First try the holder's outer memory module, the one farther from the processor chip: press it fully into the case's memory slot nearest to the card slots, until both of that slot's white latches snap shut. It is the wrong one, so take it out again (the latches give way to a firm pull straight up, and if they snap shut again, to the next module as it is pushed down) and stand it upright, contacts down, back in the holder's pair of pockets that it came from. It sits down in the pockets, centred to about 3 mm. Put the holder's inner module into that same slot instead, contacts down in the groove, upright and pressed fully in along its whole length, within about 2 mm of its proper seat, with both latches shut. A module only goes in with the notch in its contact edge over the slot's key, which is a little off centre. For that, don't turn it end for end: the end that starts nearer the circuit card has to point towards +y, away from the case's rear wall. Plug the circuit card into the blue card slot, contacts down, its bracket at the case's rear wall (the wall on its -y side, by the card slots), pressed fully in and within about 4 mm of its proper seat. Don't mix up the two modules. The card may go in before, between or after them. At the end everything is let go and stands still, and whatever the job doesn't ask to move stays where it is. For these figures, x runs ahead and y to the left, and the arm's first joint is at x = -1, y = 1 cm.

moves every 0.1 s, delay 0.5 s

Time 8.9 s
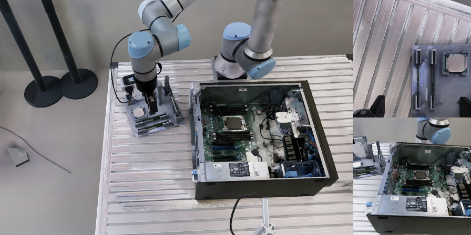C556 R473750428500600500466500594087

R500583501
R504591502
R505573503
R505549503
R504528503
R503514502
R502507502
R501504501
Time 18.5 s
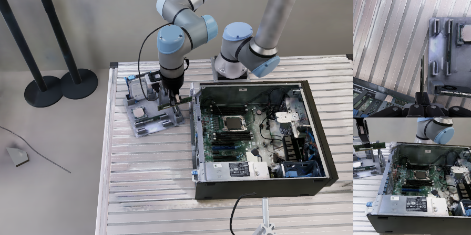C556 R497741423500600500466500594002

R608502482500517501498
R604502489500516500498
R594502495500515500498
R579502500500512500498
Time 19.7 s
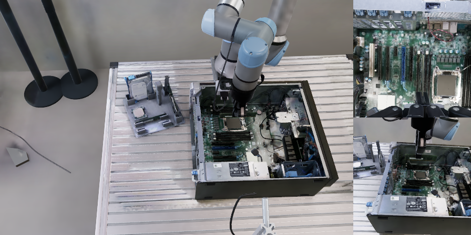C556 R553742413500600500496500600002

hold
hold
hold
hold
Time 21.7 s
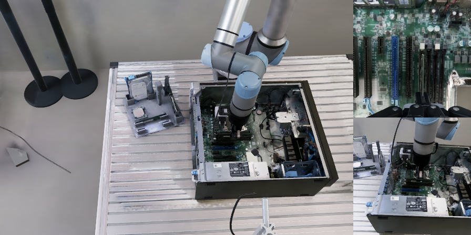C556 R555779413500600500497500600002

hold
hold
R500500500
R500502501
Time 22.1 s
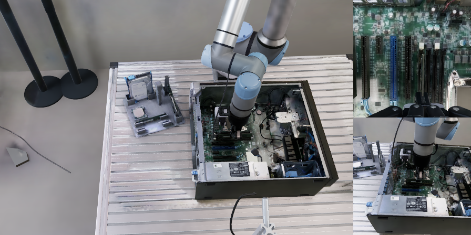C556 R555780413500600500497500600002

R500503501
R500504501
R500504501
R500504500
R500504500
R500503500
R500503500
R500503500
R500503500
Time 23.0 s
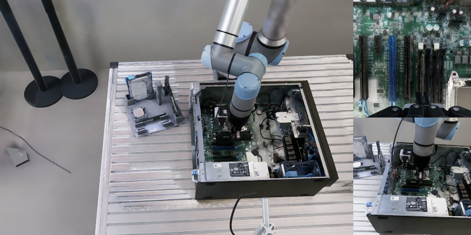C556 R555781414500600500497500600002

R500502500
R500502500
R500502500
R500503500
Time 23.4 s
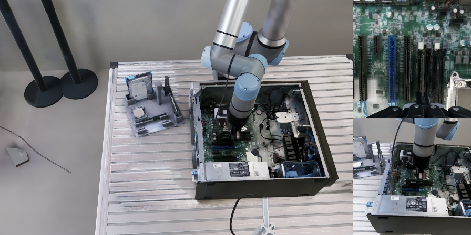C556 R555781414500600500497500600002

R500503500
R500503501
R500503501
R500503501
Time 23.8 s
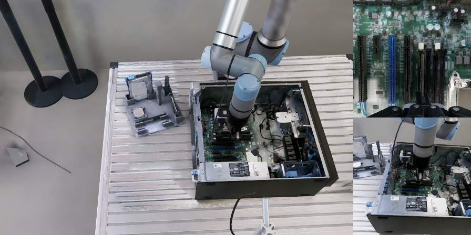C556 R555782414500600500497500600002

R500503501
R500503501
R500503501
R500503501
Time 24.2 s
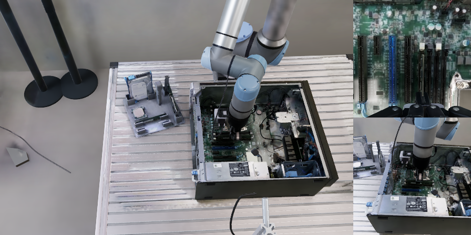C556 R555782413500600500497500600002

R500503501
R500503501
R500502501
R500502501
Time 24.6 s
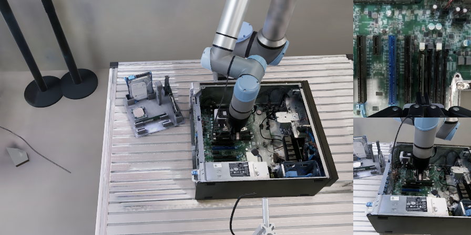C556 R555783413500600500497500600002

R500502501
R501502501
R501502501
R501503501
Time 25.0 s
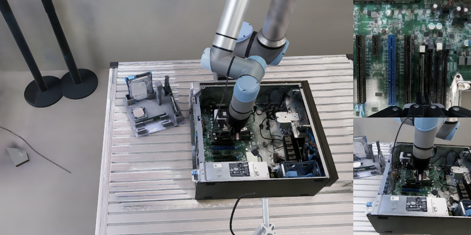C556 R555784413500600500497500600002

R500500500
hold
R500499500
R500498501
R500498501
R500497500
R500497500
R500496500500500501498
R500496499
R500496499500500502498
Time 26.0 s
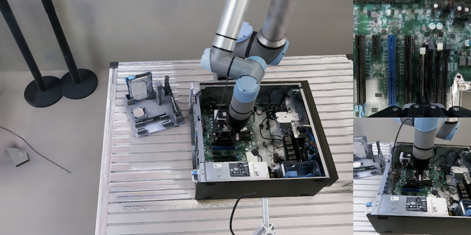C556 R555784413500600500497500600002

R500495499
R500500500500500500498
hold
R500500499
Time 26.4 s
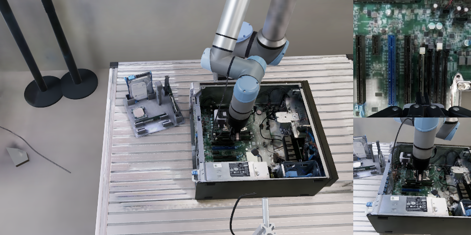C556 R555783413500600500497500600002

R500500498
R500500498
R499500498
R499499498
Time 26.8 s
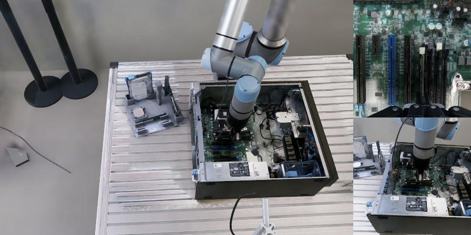C556 R555784413500600501497499600002

R499499498
R499499498
R499498498
R499498497499500501498
R499497497
R499496497
R499495497499500502498
R499495497
R500493497499500503498
R500493497499500503498
R500490497499500503498
R500489497
R500486498
R499484499
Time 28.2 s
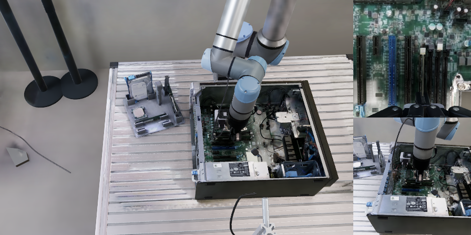C556 R555783413499600501497499600002

R499478499
R500472499
R500460500
R500448500
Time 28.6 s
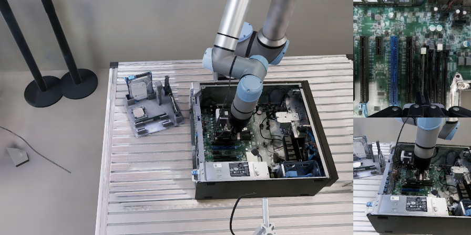C556 R555782413497600500497500600002

R493437501
R487428502
R474426503
R463427503
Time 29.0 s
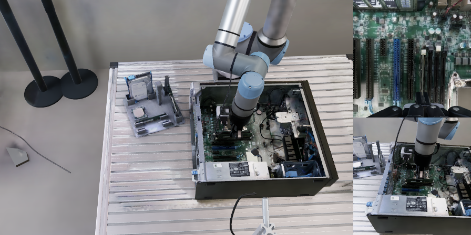C556 R555776412496600500497500600002

R454430504
R447433504
R443435505
R441436505
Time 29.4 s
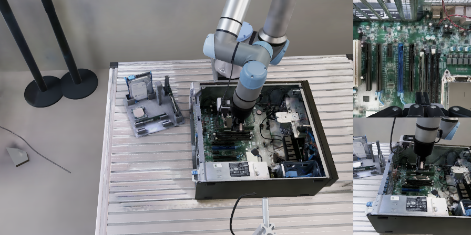C556 R553761412496600500497500600002

R440437505
R440437505
R454452504
R469467503
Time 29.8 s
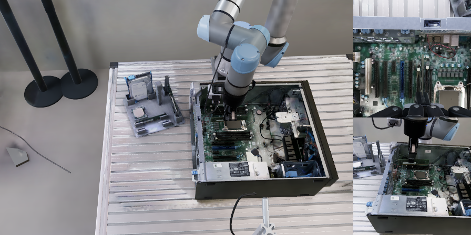C556 R541745413496600500497500600002

R483481502
R492491501
R497496500
hold
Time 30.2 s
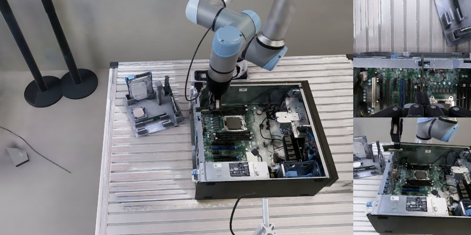C556 R527730414496600500497500600002

R502502500
R503504500
R503504500
R503504500
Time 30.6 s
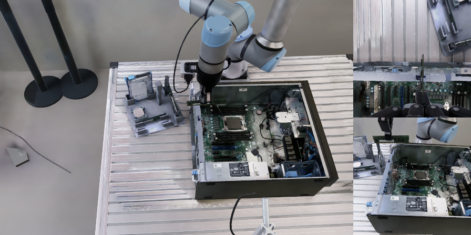C556 R522724414496600500497500600002

R503503500
hold
hold
hold
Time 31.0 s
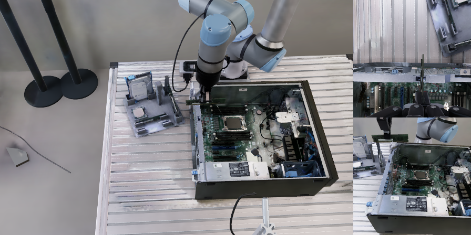C556 R522724414496600500497500600002

hold
hold
hold
hold
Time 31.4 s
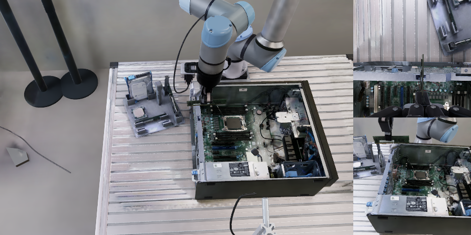C556 R523725414496600500497500600002

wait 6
R495504499
R482514498499497500498
R464529498499494501498
R443548500499491502498
R424565505499488503498
R411579514499485503498
R404588524499483504498
R425570522499487503498
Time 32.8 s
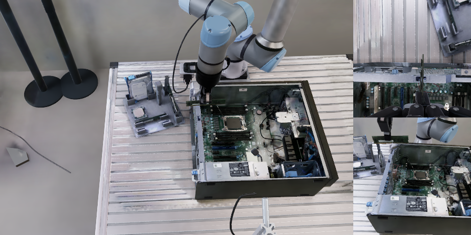C556 R520726414496600499496500600002

R428571530499486504498
R434569535500487504498
R437568540500486504498
R445562540501488504498
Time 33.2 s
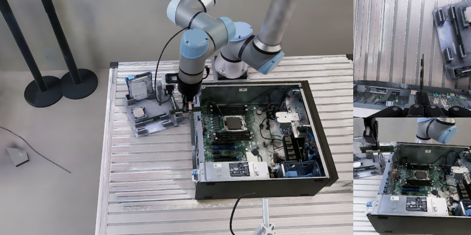C556 R501742415494600498485501599002

R459549534501490503498
R474533524501493502498
R486520515500496501498
R493511508
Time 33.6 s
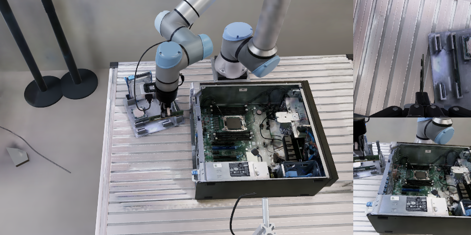C556 R483759422491599496474501596002

R498506504
R500504502
R501502501
hold
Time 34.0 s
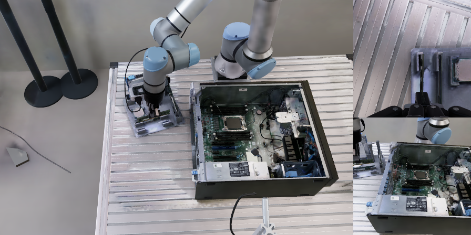C556 R474770429488599496466500594002

hold
hold
hold
hold
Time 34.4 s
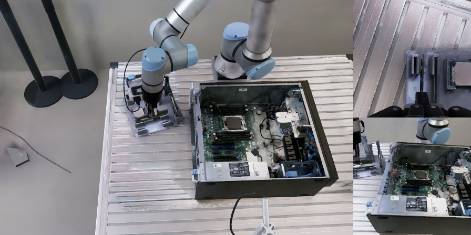C556 R473771430488599495465500594002

R501505498
R502511496501500499498
R503516495
R503519494
R503516495
R502516497
R501516498
R501512499
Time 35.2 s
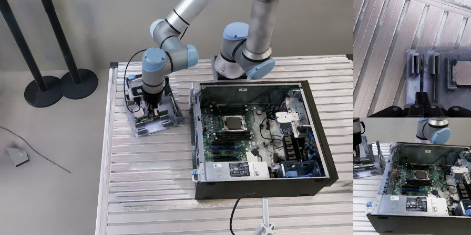C556 R473773430489599496465500594002

R500512500
R500511500
R499510499
R499510499
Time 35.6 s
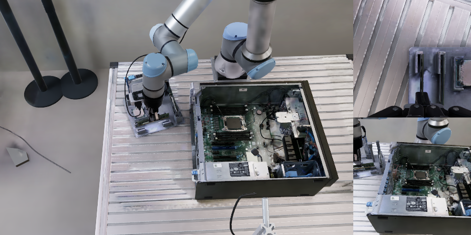C556 R474777429489599496465500594002

R499508499
R499507499
R500506500
R500506500
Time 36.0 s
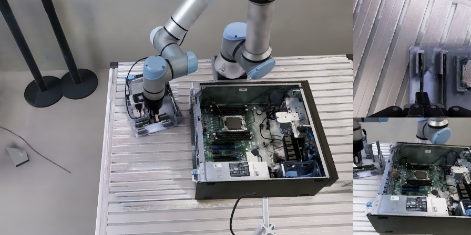C556 R474780429489599496465500594002

R500506500
R500506500
R500507500
R500507500
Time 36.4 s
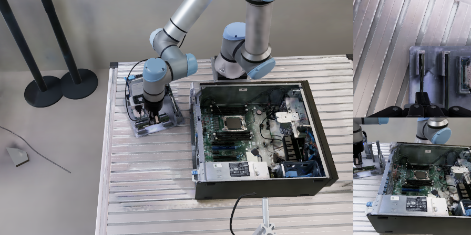C556 R474781428489599496465500594002

R500506500
R500506500
R500506500
R500506500
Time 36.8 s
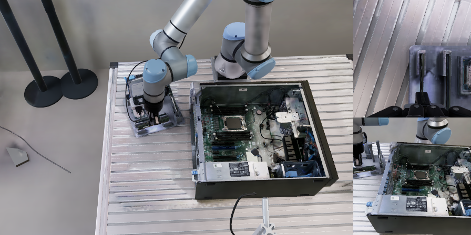C556 R474783428489599496465500594002

R500505500
R500505500
R500505500
R500505500
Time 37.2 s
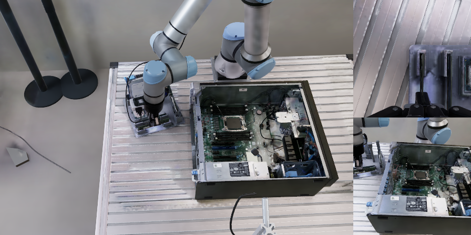C556 R474784428489599496465500594002

R500505500
R500504500
R500504500
R500504500
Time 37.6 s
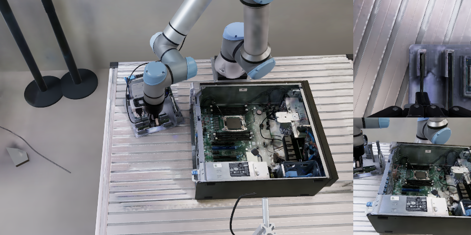C556 R474786428489599496465500594002

R500504500
R500504500
R500504500
R499504500
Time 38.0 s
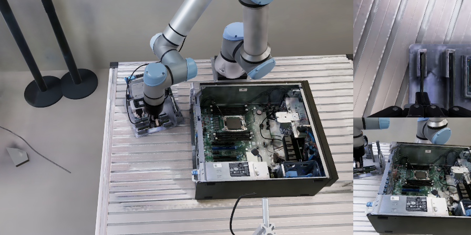C556 R474787428489599496465500594002

R499503500
R499502500
hold
hold
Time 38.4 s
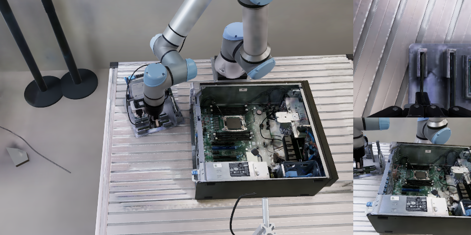C556 R474788428489599496465500594002

hold
hold
R500500500500500499524
R500500499500500499524
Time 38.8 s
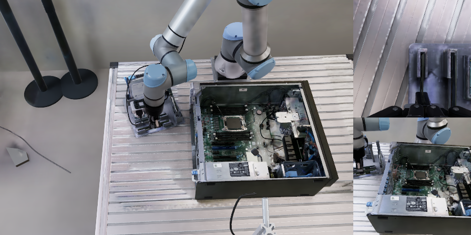C556 R474788428489599496465500594002

R500500499500500499524
R500500500500500499524
R500500500500500500519
hold
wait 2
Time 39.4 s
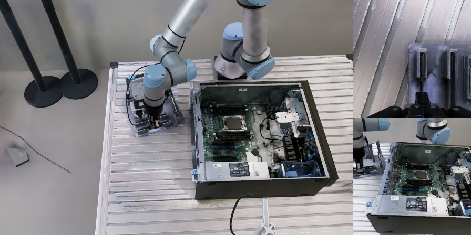C556 R474788428490599496465500594007

hold
hold
hold
hold
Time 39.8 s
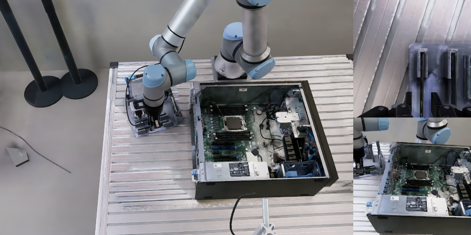C556 R474788428490599496465500594026

hold
R501496500
R501492500
R501483502500500499500
R501476505501500498500
R499473512501500495500
R497473519502500493500
R497479519502500494500
R497485516502500495500
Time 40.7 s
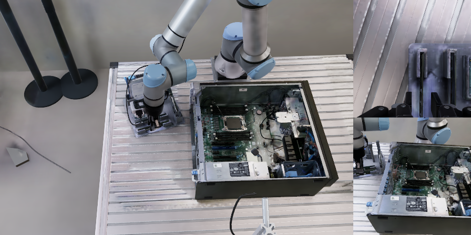C556 R474788429490599497465500594026

R497490512501500496500
R497493508
R497494506
R498495505
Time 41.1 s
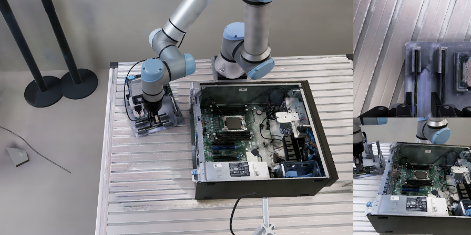C556 R474782432494600498465500594026

R498496504
R498496504500500499500
R498497504
R498497504
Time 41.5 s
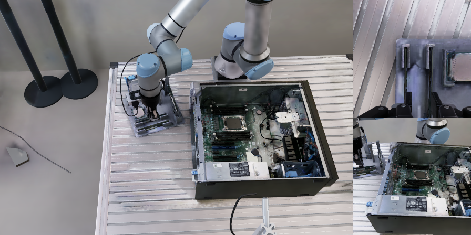C556 R474780434497600499465500594026

R498497503501500498500
R498497503
R498497503
R498497503
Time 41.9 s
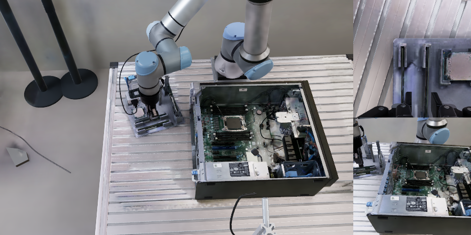C556 R473779436498600499465500594026

R498497504
R498497504
R498497503
R498497502
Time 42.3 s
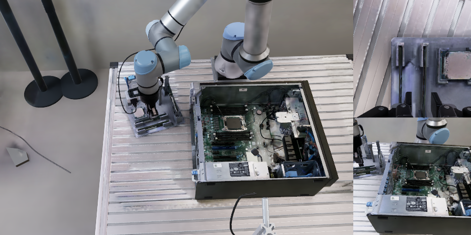C556 R473778436499600500465500594026

R499498501
hold
hold
hold
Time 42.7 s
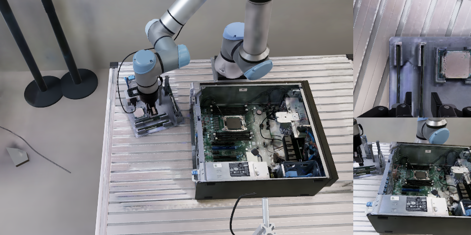C556 R473778437499600500465500594026

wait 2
R499506500500500499500
R499512500
R499517500
R500521500
R501524500
R502524500
R502523500
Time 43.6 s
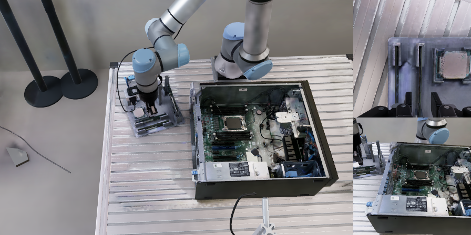C556 R473778438500600500465500594026

R502521500
R502517500
R502514500
R502510500
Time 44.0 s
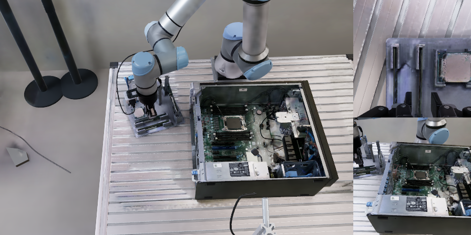C556 R472782437500600500465500594026

R502508500
R502506500500501499486
R502504500500501499486
R501503500500500499486
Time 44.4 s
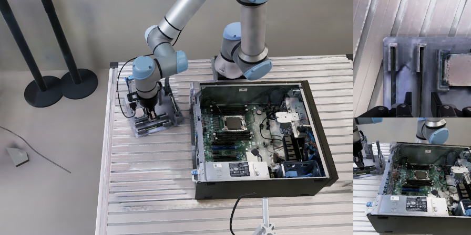C556 R472786437500600500465500594026

R501502501
R501502501500500499491
hold
hold
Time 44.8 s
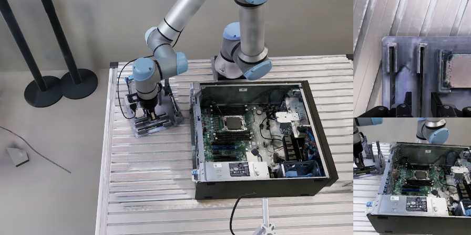C556 R472788437500600500465500594026

hold
hold
hold
hold
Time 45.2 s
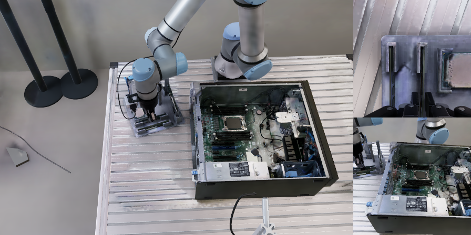C556 R472788438501600500466500594012

hold
R500499500500500501488
R500499500500500501488
R500499500500500501488
R500500500
R500500499500500500493
hold
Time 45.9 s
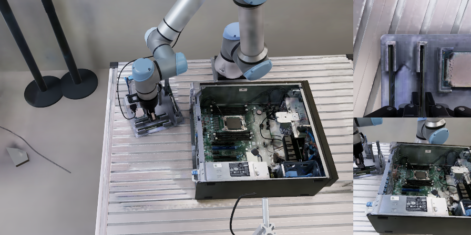C556 R473788438501600500466500594012

hold
hold
hold
hold
